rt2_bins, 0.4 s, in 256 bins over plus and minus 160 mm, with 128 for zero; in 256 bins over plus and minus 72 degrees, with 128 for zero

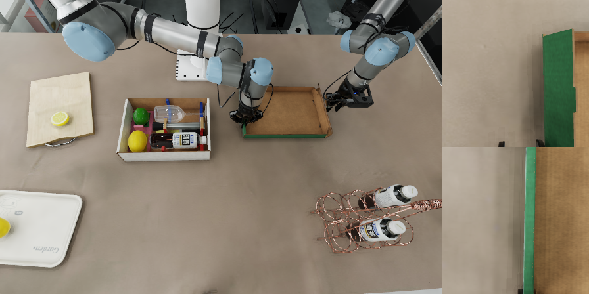R 384 156 21, 0 -1 -100, 1 100 -1, 10. L 329 546 46, 0 0 -100, -3 -100 0, 35. Camera 855 -9 799, -43 7 -90, 6 100 5

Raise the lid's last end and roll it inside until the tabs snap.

0 128 128 128 128 128 128 255 127 108 117 128 128 128 150
